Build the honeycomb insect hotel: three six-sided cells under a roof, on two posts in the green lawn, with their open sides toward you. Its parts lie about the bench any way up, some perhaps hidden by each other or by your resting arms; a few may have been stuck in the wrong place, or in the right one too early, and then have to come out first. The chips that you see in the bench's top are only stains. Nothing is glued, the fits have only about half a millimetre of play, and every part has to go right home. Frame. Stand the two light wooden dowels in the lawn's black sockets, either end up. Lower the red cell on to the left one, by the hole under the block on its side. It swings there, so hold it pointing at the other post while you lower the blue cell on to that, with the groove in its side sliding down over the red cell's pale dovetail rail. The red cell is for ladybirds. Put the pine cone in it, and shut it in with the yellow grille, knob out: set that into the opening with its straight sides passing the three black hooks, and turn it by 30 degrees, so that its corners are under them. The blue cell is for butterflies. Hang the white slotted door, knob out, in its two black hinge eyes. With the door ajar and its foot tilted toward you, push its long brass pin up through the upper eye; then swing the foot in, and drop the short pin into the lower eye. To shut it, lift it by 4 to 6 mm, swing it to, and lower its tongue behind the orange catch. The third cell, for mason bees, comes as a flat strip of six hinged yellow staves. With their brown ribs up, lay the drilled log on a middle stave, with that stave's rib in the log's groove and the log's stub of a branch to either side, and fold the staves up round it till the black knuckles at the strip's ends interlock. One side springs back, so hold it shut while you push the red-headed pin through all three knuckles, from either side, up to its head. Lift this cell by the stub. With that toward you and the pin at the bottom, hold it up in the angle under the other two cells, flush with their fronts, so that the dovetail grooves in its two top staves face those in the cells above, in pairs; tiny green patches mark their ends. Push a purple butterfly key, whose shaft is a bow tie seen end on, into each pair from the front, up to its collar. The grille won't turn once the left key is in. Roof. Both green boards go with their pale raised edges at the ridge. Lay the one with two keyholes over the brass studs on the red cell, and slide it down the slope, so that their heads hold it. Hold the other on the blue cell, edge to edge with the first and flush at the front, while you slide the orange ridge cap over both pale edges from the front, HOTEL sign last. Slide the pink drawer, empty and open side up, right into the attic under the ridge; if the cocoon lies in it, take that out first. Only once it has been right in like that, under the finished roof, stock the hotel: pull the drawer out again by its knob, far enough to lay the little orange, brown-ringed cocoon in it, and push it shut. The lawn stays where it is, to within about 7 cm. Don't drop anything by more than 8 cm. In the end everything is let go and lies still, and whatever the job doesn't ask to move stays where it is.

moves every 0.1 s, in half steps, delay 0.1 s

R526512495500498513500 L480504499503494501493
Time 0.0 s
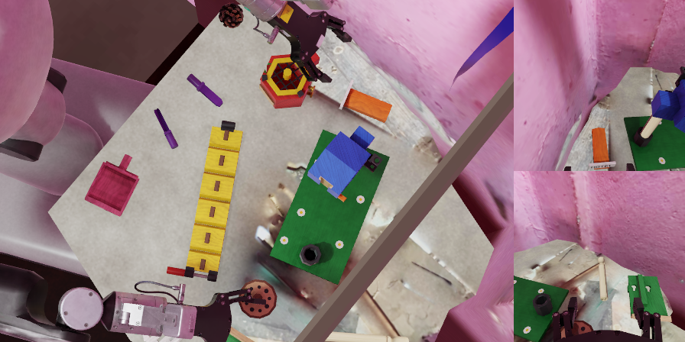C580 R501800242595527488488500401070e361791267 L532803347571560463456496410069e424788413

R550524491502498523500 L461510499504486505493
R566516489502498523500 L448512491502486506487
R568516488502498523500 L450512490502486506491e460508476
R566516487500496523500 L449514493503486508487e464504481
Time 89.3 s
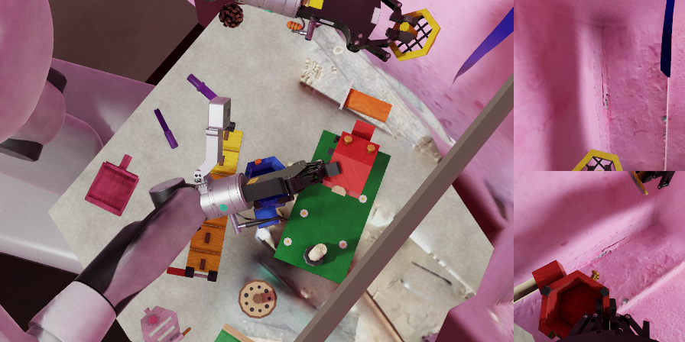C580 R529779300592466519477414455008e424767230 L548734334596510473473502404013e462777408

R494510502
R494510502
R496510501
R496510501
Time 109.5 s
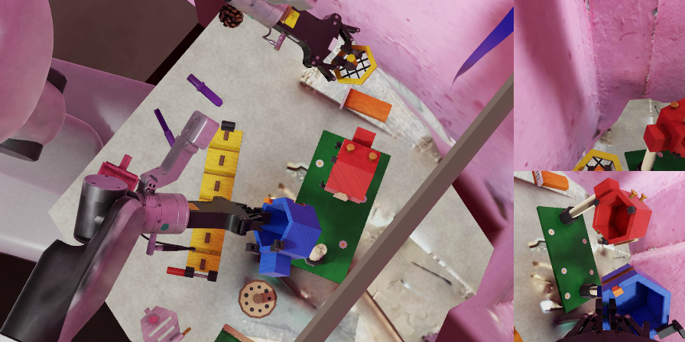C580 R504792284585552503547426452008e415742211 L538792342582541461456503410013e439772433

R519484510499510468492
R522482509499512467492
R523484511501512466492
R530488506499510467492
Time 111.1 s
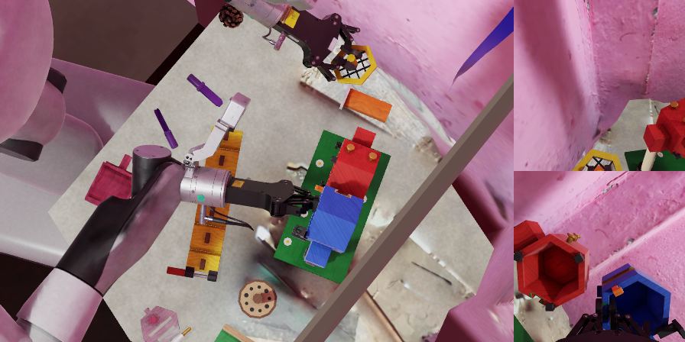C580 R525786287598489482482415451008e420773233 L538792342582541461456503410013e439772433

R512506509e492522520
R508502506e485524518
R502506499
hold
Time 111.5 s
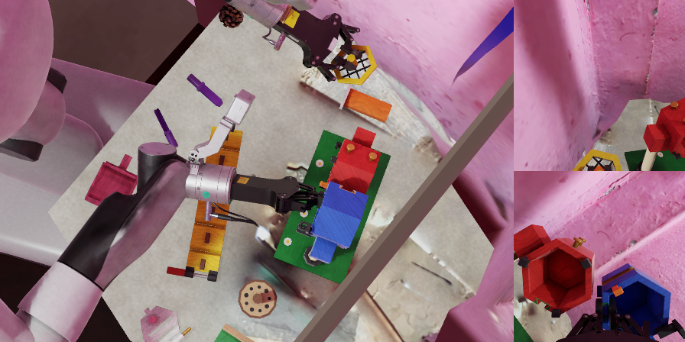C580 R527787288598489483482415451008e419776236 L538792342582541461456503410013e439772433

hold
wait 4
R501504502501502497492
R499508503
R497510503
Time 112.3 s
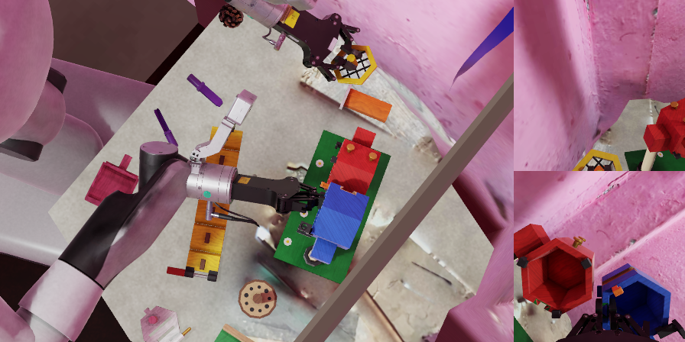C580 R527788288598488482480415451008e418777237 L538792342582541461456503410013e439772433

R499508503e487516511
R499508503e483516512
R497512499
R498508501
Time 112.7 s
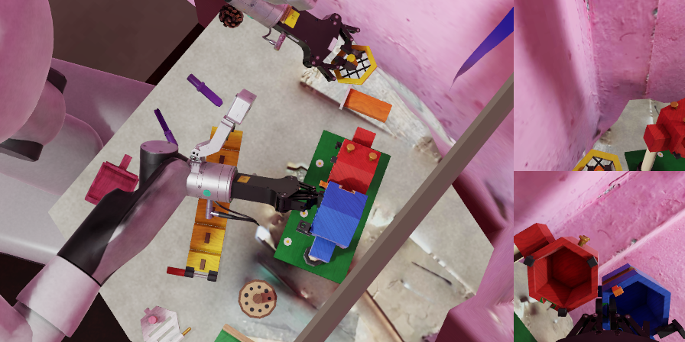C580 R527789289597488481480415451008e417779239 L538792342582541461456503410013e439772433

R500506500
R500506500
R500506500e488512508
R499504503e488510508
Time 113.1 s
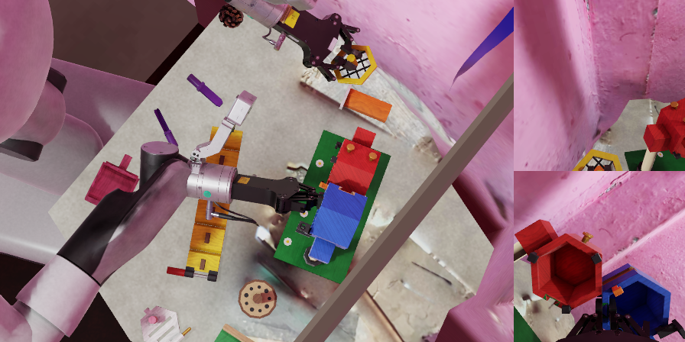C580 R527790289598488482480415451008e416780239 L538792342582541461456503410013e439772433

R498506501
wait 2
R497504499
R497504497
R497506497
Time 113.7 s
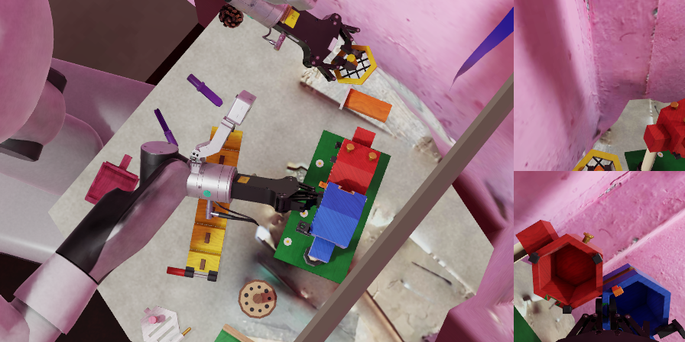C580 R527791289597488481480415451008e415781240 L538792342582541461456503410013e439772433

R499506496
R499506496
R499508496e489508504
R499510496e487510507
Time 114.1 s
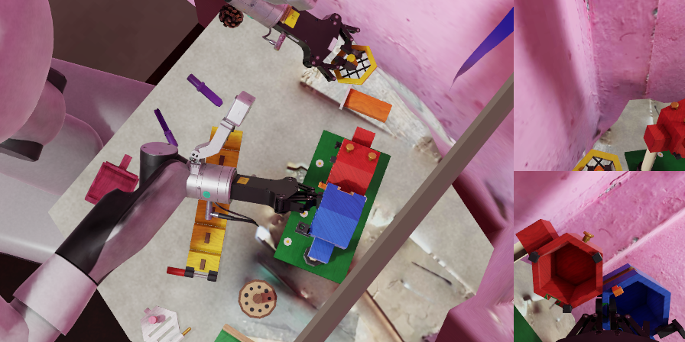C580 R526791289597487482480415451008e414781240 L538792342582541461456503410013e439772433

R497510499
R500504500
R500502500
R501500502
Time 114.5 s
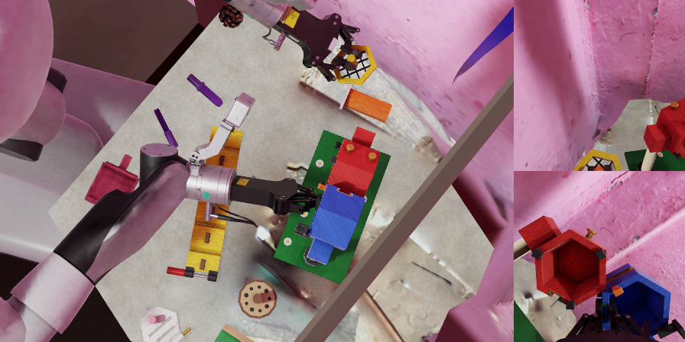C580 R526792288597488481480415451008e413782241 L538792342582541461456503410013e439772433

R503500501
R503500503
R501500504
R501498504497500499492
R501498504
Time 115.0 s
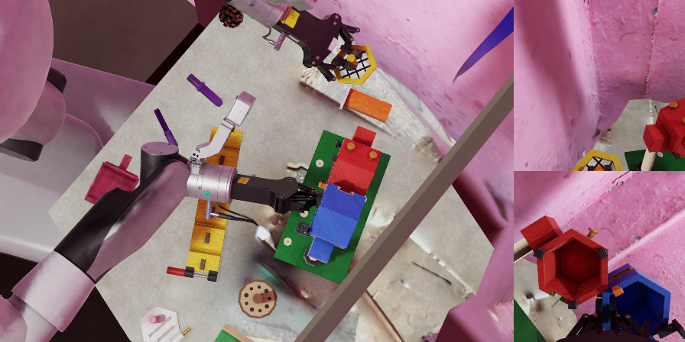C580 R526793289598488481480415451008e413782241 L538792342582541461456503410013e439772433

hold
R503496501
hold
hold
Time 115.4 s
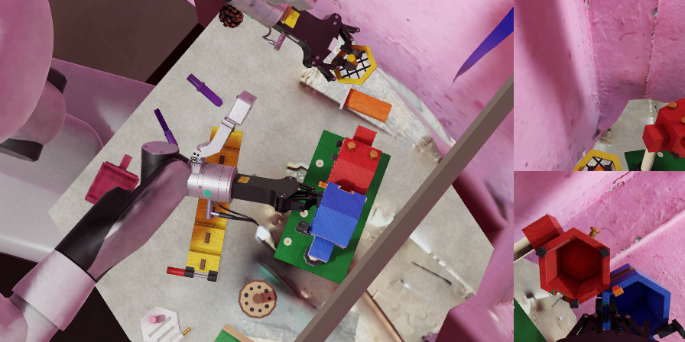C580 R527793289597488481480415452008e413782241 L538792342582541461456503410013e439772433

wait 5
R500502500
R498504501
R498506501
R498508501
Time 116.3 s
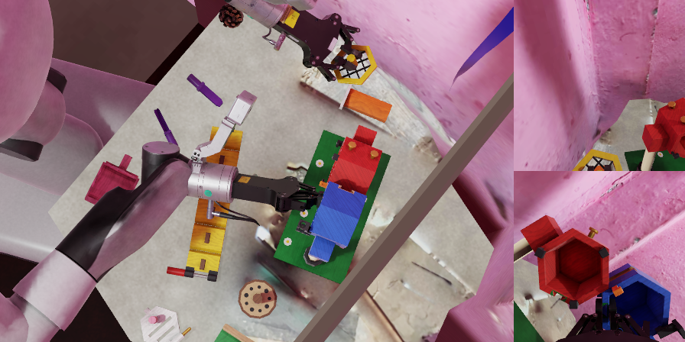C580 R527792289597487481479415452008e414782241 L538792342582541461456503410013e439772433

R497510499
R497512499
R498514501
R498512501
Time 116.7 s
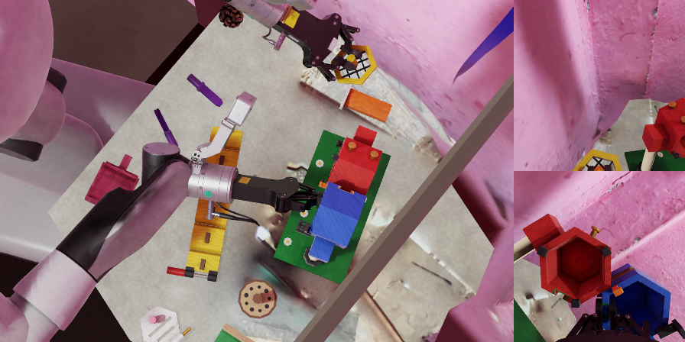C580 R527793289597487481479415452008e414782242 L538792342582541461456503410013e439772433

R498510501
R498506501
R498506501
R498506501
R498504501
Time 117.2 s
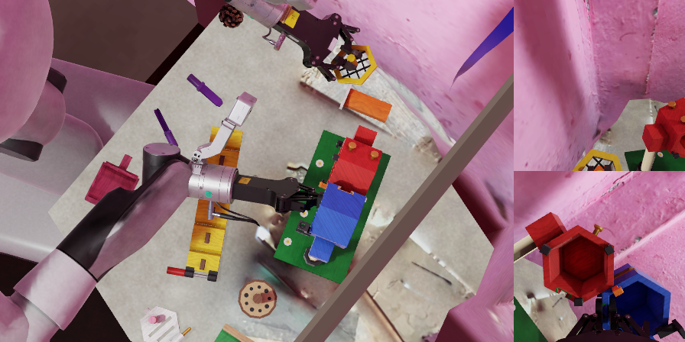C580 R527794289597487481479415452008e414783242 L538792342582541461456503410013e439772433

hold
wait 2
R500508500499500503492
R500514500498498507492
R500516500498498507492
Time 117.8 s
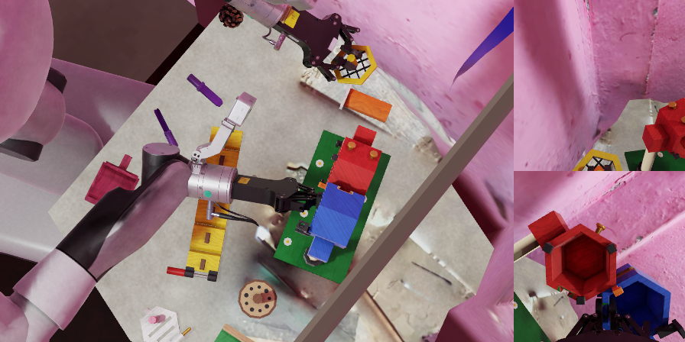C580 R527795289598488482481414452008e413783242 L538792342582541461456503410013e439772433

R499512498
R499514498
R499516498
R500516500498500501492
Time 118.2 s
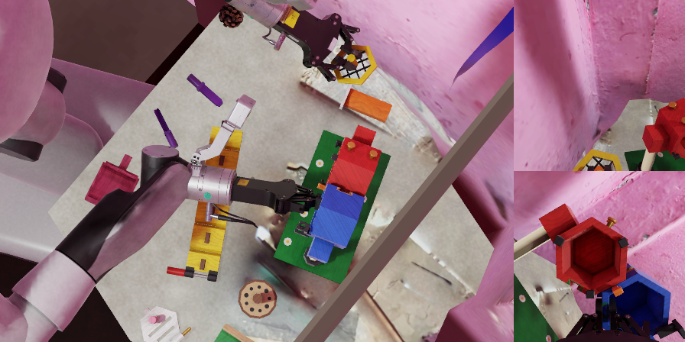C580 R526798289598490482483414452008e413783242 L538792342582541461456503410013e439772433

R500516500
R500514500
R498516501502500499492
R497520499e488512513
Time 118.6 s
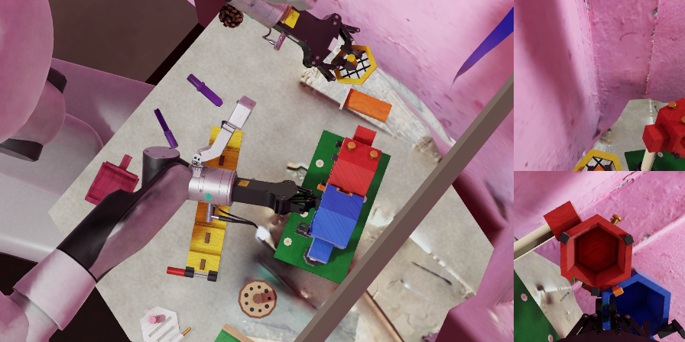C580 R527800289598489482482414453008e413783242 L538792342582541461456503410013e439772433

R497512499
R499510498
R500508500
R499508498
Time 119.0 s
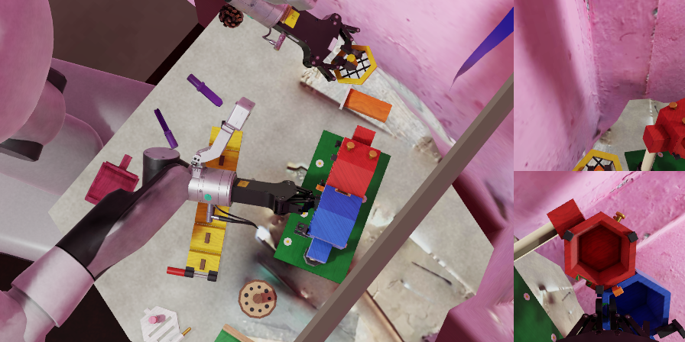C580 R526801289598488482481414452008e412784244 L538792342582541461456503410013e439772433

R499508498
R499508498
R499508498
R500508500
R500506500501500502518
R497506499501500502518
R497506499501500502515
R502496499
R502494499
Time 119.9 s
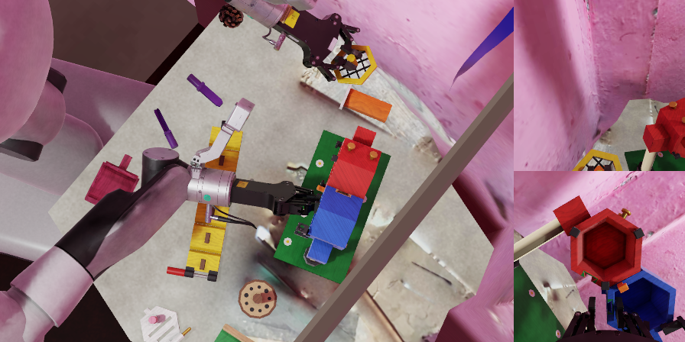C580 R526803289598490482483414452024e411785244 L538792342582541461456503410013e439772433

R502494499
R500494500
R488496502
R476500504
R472506506
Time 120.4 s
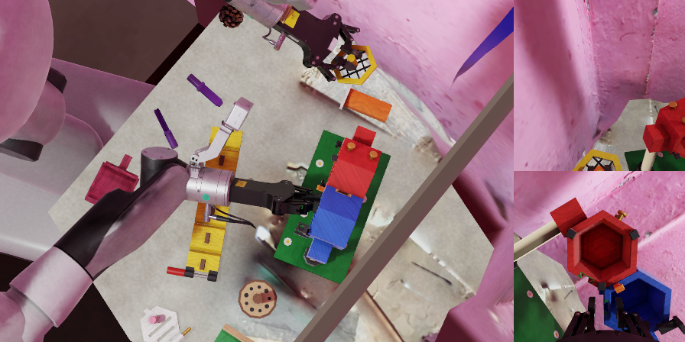C580 R525802289598489482482414452025e411785243 L538792342582541461456503410013e439772433

R482506502
R485504501
R484504503
R482504504e480510505
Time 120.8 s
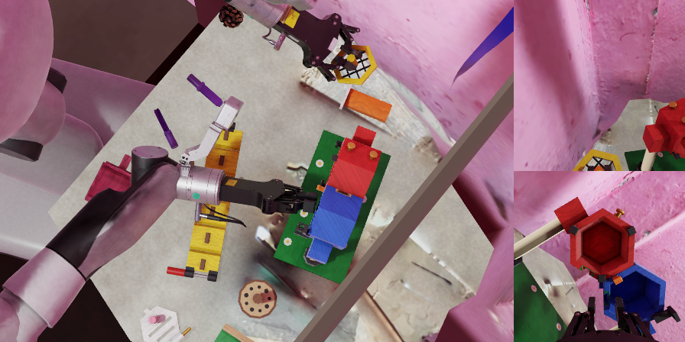C580 R521802290598490482482414452025e408785243 L538792342582541461456503410013e439772433

R484504502e479510506
R483508500
R485506501
R492502501
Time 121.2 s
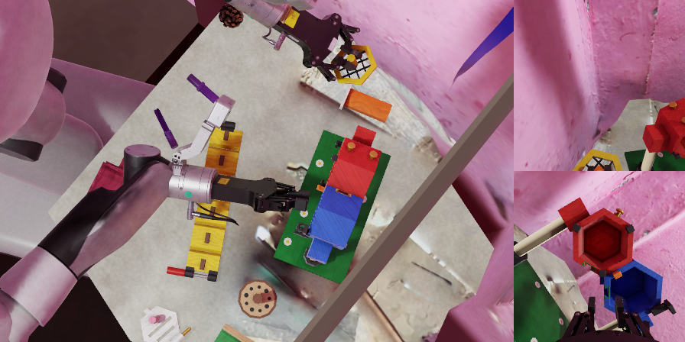C580 R518803291598490482482414452025e405786243 L538792342582541461456503410013e439772433

R496502499
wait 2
R501494504491502503508
R506488506483502506508
R512482509481500507512
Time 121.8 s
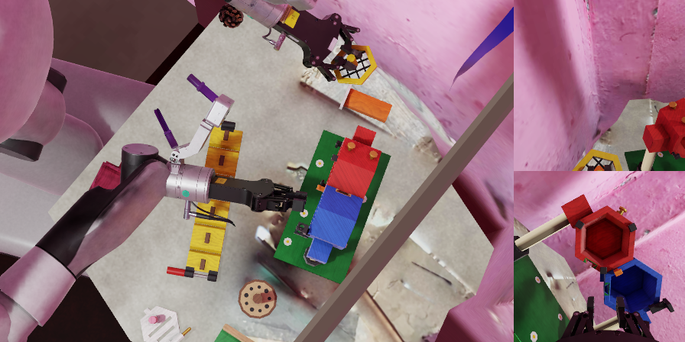C580 R518803291598491482484412456029e406786243 L538792342582541461456503410013e439772433

R512480509479500507508
R509480507479502507512
R511480507479502507509
R512482509479500507513
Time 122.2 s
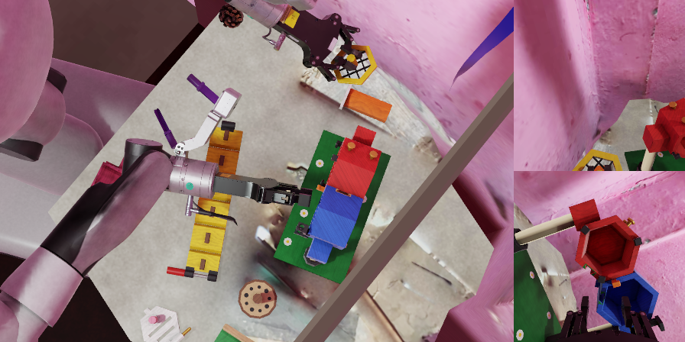C580 R520800292598495481489405471043e410784242 L538792342582541461456503410013e439772433

R512478509479500506509
R511478507479500507512
R512480509481500507508
R513478506480500505512e527486499
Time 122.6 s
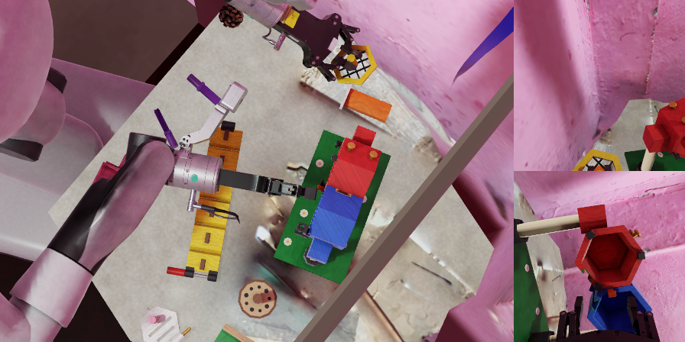C580 R521797293598498481495401486057e415781241 L538792342582541461456503410013e439772433

R515482507483502506509
R520488503491502503506
R520504495496502506500
R523498494
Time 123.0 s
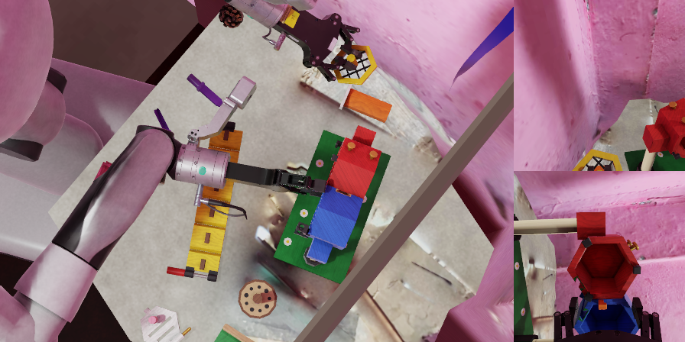C580 R525794294598499481499400496067e417781242 L538792342582541461456503410013e439772433

R524494496
R520498497
R513498495e493510511
R512500498e491512512
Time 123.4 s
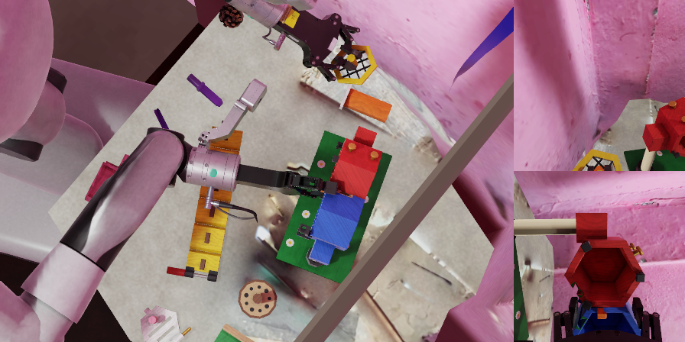C580 R529793293598499481498400498068e419780242 L538792342582541461456503410013e439772433

R509508497
R514502497
R512500498
R508498499
